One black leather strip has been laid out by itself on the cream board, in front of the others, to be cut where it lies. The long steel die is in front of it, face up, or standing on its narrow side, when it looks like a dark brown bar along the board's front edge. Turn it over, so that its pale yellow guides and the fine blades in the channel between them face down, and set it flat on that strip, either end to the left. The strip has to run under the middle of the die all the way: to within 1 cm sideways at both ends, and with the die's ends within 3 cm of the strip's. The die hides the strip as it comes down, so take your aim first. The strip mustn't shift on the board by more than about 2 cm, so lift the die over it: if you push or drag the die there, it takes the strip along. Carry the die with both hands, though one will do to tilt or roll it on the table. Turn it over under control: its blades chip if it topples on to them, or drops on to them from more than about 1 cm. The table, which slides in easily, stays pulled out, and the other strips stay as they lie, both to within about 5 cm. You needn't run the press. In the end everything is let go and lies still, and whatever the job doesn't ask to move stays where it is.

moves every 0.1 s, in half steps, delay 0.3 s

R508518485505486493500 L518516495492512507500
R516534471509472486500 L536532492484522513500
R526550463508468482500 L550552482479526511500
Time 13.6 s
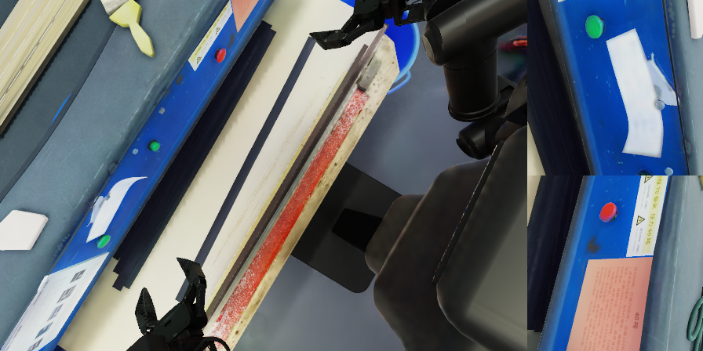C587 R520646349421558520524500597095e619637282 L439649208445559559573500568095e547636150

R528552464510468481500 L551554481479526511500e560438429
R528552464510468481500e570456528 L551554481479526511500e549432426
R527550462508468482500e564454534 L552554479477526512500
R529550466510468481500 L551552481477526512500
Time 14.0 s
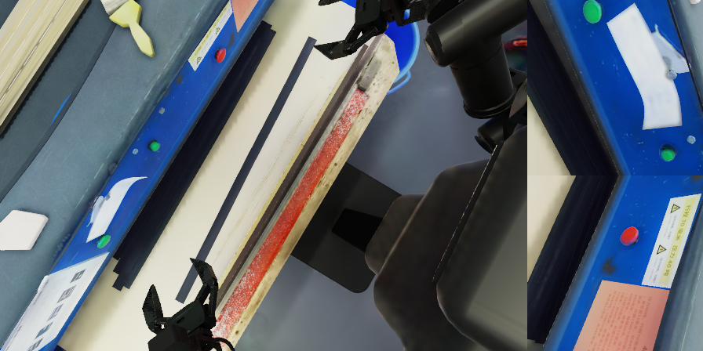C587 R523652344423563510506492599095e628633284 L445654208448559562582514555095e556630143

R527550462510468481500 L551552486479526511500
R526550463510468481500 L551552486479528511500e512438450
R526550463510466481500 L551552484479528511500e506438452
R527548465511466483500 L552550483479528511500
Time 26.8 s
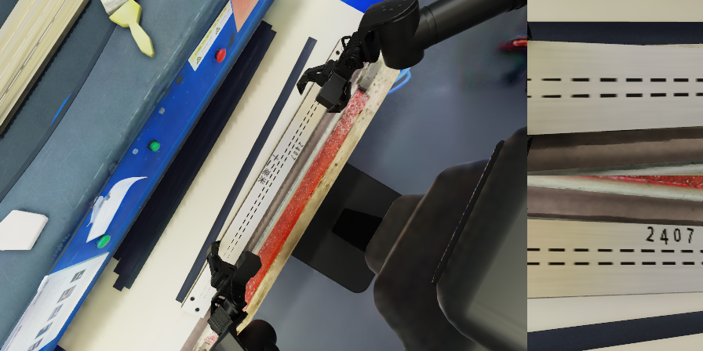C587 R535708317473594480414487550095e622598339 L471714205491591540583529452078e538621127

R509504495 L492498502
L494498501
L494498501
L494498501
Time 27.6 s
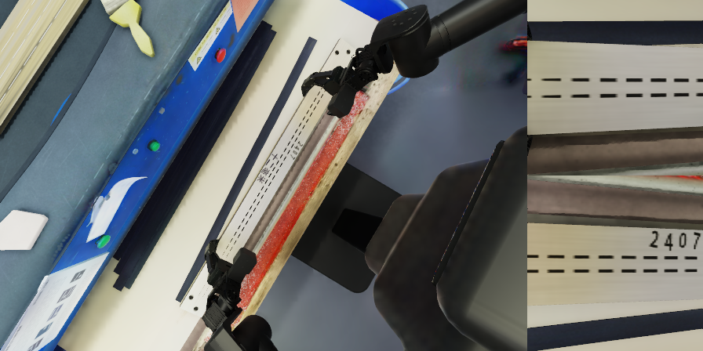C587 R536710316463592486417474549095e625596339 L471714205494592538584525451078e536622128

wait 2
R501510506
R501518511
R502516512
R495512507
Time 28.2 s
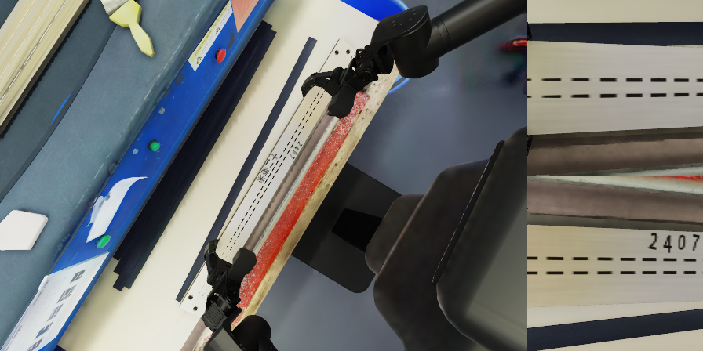C587 R536710316463592486416474548095e625596339 L470714205494592538584525451078e536622128

R493514504
R494514501
R496512500
R494512501
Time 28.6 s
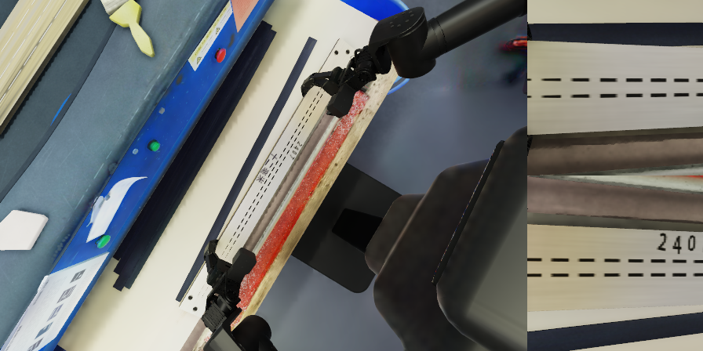C587 R536713317463592486416474548095e625598338 L470714205494592538584525451078e536622128

R494512501
R494512501
R496508500
hold
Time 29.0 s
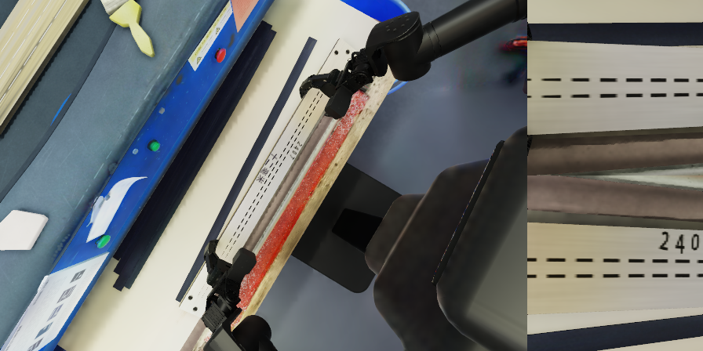C587 R535715317463592486416474548095e624600337 L470714205494592538584525452078e536622128

hold
hold
hold
hold
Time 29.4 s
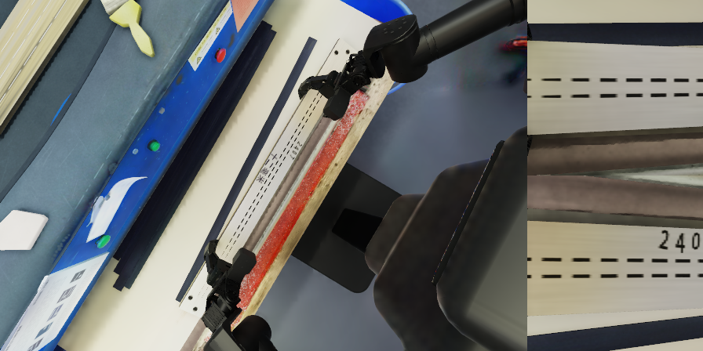C587 R534716317463592486417474548095e624601336 L470714205494592538584525452078e536622128

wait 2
R500500500500500500460
R500500500500500500460
R500500500500500500460
R500500500499500498460
R500500500499500498460
R500500500500500500460
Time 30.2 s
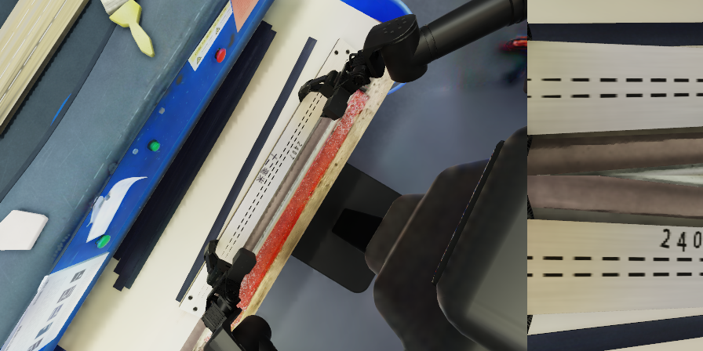C587 R534716317463592486417474548078e624602336 L470714205494592538584526452078e536622128

R502494499496500493490 L500498500496500493490
R504488498493500488490 L500494500493500488490
R488482504492500486490 L488492504492500486490
R479478507491498487490 L482492505492498486490
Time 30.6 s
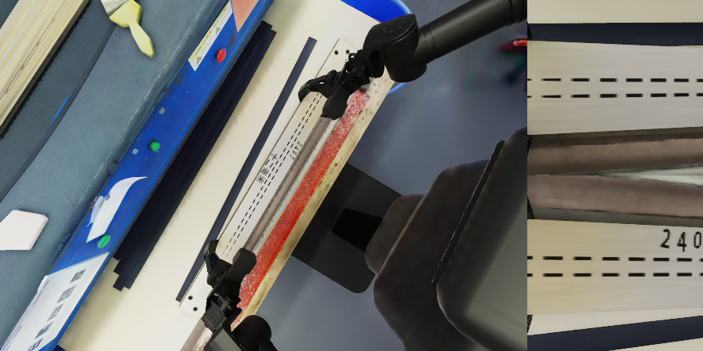C587 R535717316465592485416476548078e623602337 L471714205495593537584524451078e535623128

R455484518492496489490 L467496511492496486490
R437492527492496489490 L457498514492494486490
R425496529493496488490 L449500516492494489490
R430498526494496489490 L453502514492494489490
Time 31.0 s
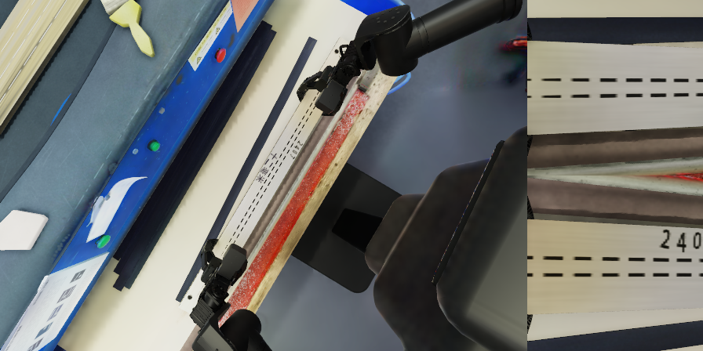C587 R535715317476595479414489549078e619603337 L470713205506595532586511451078e529625131

R447496520496498493490 L465502512495496491490
R458496518499498498490 L473502510
R463498515 L479504507500496500490
R467498515501498502490 L483504507
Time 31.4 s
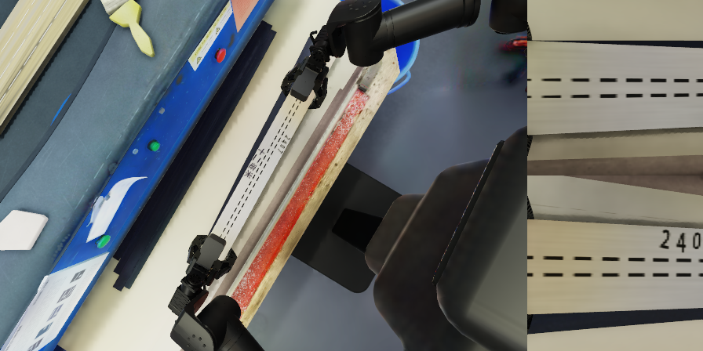C587 R524715321486595473411500547078e608611336 L463713207514595527588501453078e520628138

R473496512 L487504505
R476496511 L488504504499498498490
R481496508500498500490 L490504503
R484498509 L495506503
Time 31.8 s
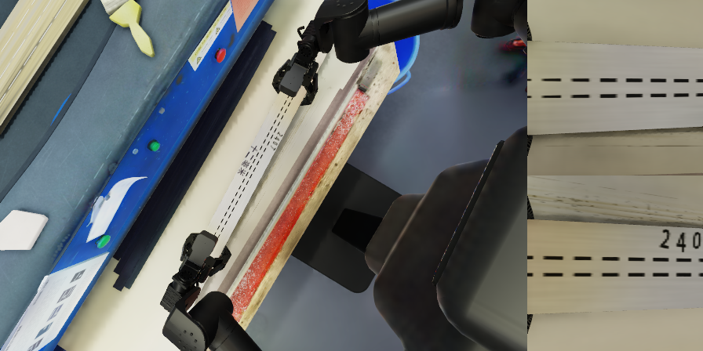C587 R518715323486595473411500545078e603613336 L459714209513595527589500454078e517629141

R486502508 L496508502
R488504507 L496510500500498500490
R488502507 L494510501
R489500506 L496508502
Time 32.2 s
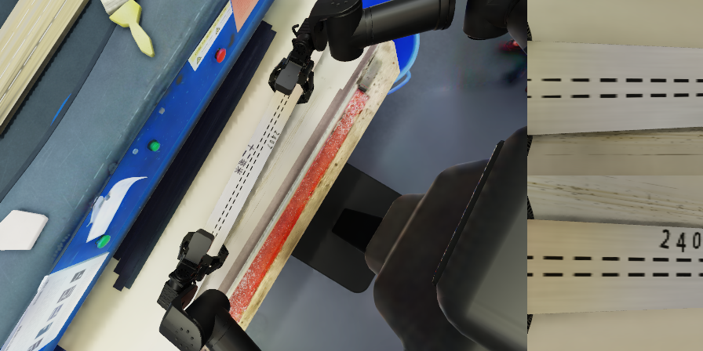C587 R515716325487595472410501544078e600614336 L457714210514595527589500455078e515630142

R491498505 L498504501
R493496504
R495496503
R495496503
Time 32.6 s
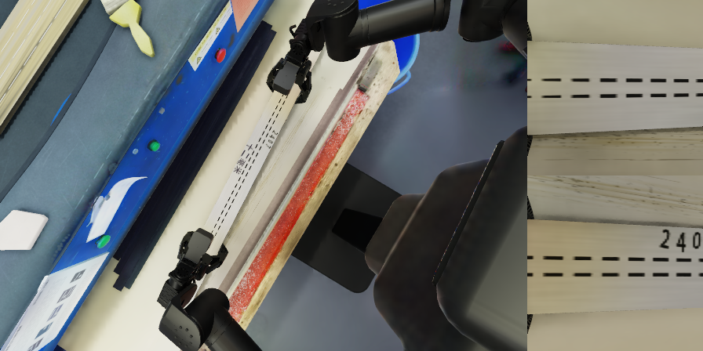C587 R514717325487595472410500544078e598615335 L457715210513595527590500456078e515630143

R495496503
R496496502
R496498502
R498498501
hold
R496500502 L502504499
R495502503 L504506498
R495506503 L504508498
R497508504 L504512498
R499506503 L504510498
L504506498
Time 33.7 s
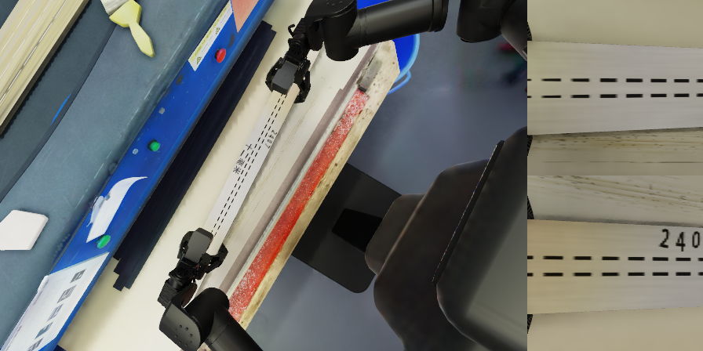C587 R513717325487595472410500544078e598615335 L456716210513595528590500456078e515630143

L504504498
L504504498
L504504498
L504504498
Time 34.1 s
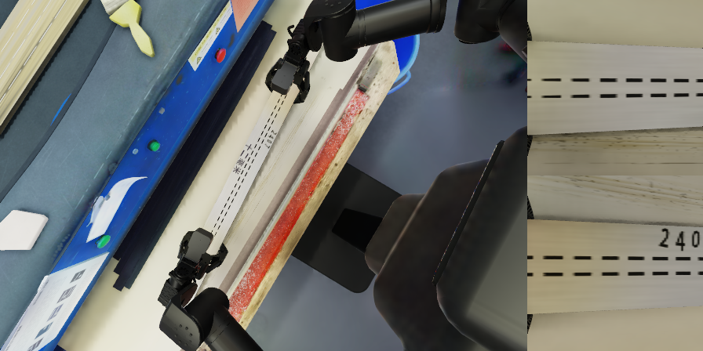C587 R513718326487595472410500544078e597615335 L456717210513595528590500456078e515630143

L504504498
L504504498
L504504498
L504504498
L504504498
L504504498
L504504498
L504504498
R500500500500498500517 L504504498499500498517
R500500500500498500517 L504504498499500498517
R502488499500500500515 L505490497499500498515
R508482493499500498508 L502474499500500500509
R516446487 L506438494
R522414481 L512408489
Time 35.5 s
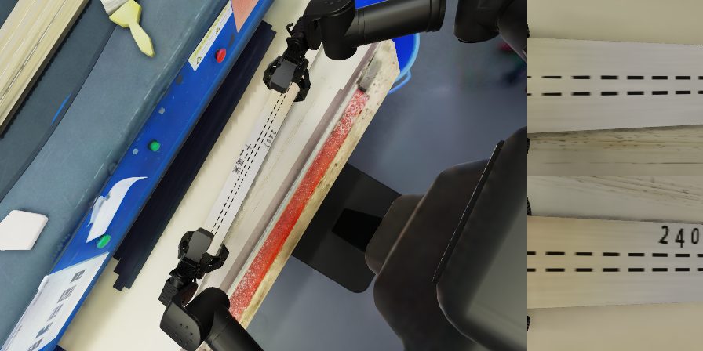C587 R512717327486595473410499544089e597615335 L457717210513595527590500456089e515630143

R544404472 L535400477
R567414459 L558408464
R554458469 L544450472
R525492484 L517484489
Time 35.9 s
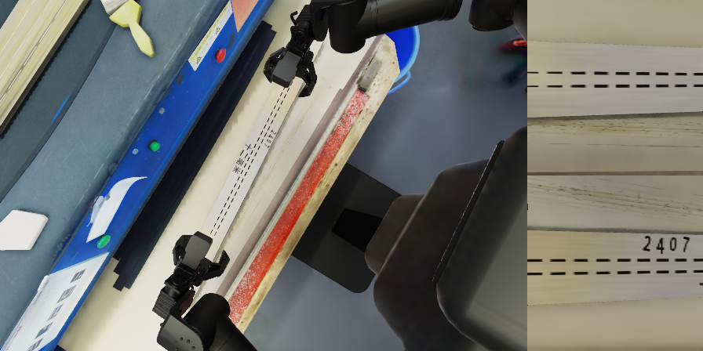C587 R514703325486595473411499545094e602610338 L459704209513595527590500456094e517628139

R512508489 L503498496
R510506490
R509506491
R509506491
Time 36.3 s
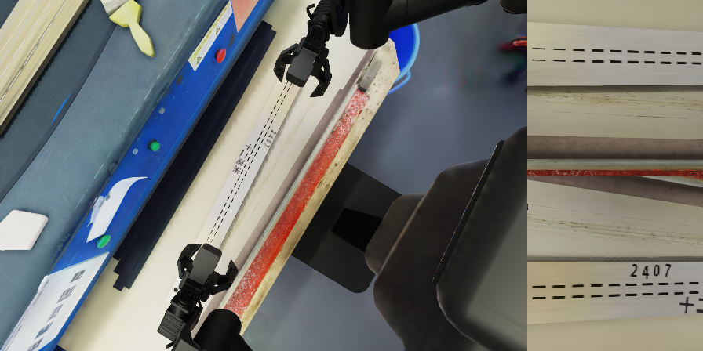C587 R520695322486595473410499544094e609603341 L465695205513595528590500456094e522625132

R507504492
R503504494
R501502497
hold
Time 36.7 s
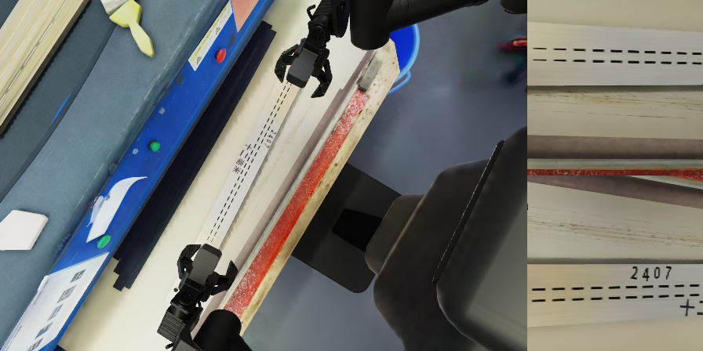C587 R521695322486595473410500544094e609603341 L465695205513595527590500456094e522625132

hold
hold
hold
hold
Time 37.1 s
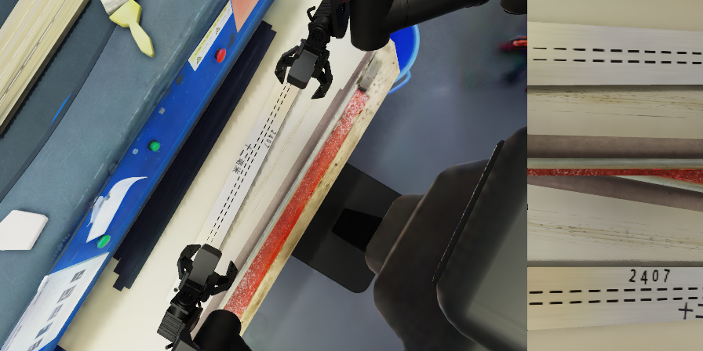C587 R521695321487595473410500544094e609603341 L465695205513595527590500456094e522625132

hold
hold
hold
hold
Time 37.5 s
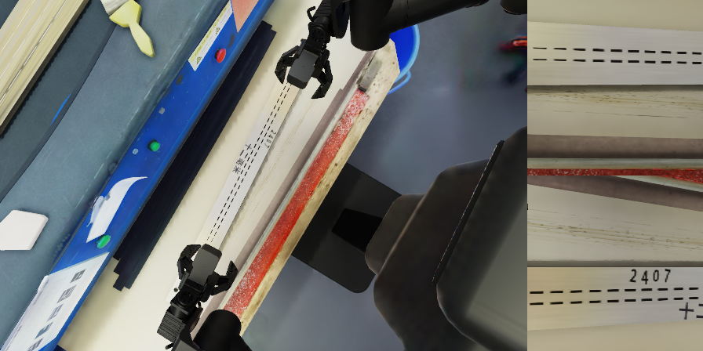C587 R521695321487595473410500544094e609603341 L465695205513595527590500456094e522625132

hold
hold
hold
hold
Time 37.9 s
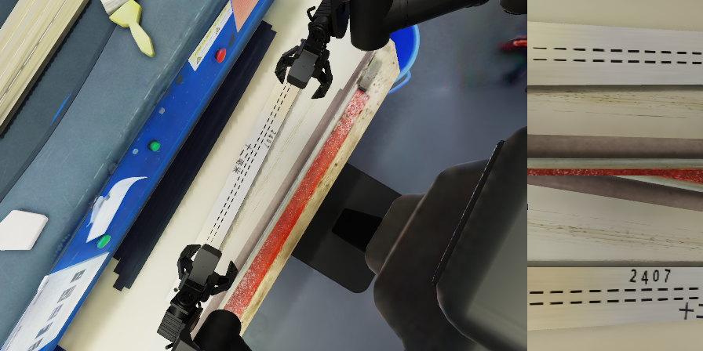C587 R521696321487595473410500544094e609603341 L465695205513595527590500456094e522625132

done
